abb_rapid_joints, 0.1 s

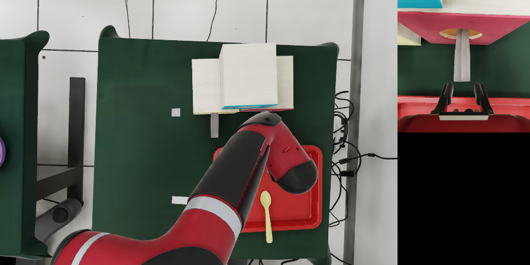R joints 2 -6 -28 66 -115 -31 223, 632 -185 73, 27 0 -96, 3 -100 1, 32. Camera 666 35 1050, -2 -1 -100, -1 -100 1
MoveAbsJ [1.8,-6.2,-28.5,65.9,-114.7,-31.2,223.0], vmax, fine, tool0;
g_MoveTo 32.4;

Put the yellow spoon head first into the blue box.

MoveAbsJ [0.2,-10.6,-26.8,74.3,-109.9,-29.2,213.8], vmax, fine, tool0;
g_MoveTo 33.4;
